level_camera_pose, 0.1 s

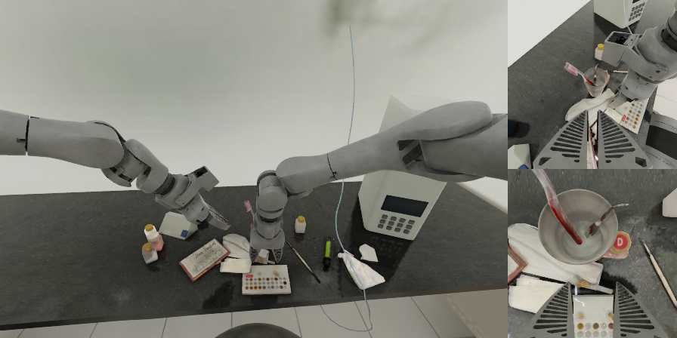R 44 626 458, 0 99 14, 100 0 2, 73. L -89 477 475, 49 82 30, 53 0 -85, 15. Base. Camera 650, 0 50 86, 100 -1 0
R511657364500599514600500502073 L478619369549582530553500415015 B500500500

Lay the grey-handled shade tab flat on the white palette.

R511658364500599514600500502074
